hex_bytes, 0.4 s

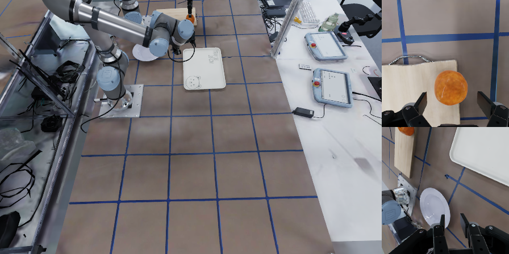R -135 802 977, -33 77 54, 36 64 -68, 28. L -26 905 1460, 0 100 0, -2 0 -100, 82. Camera 1003, -2 88 47, 100 2 0

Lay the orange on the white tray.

800800800800800800AA780080B990800800800002
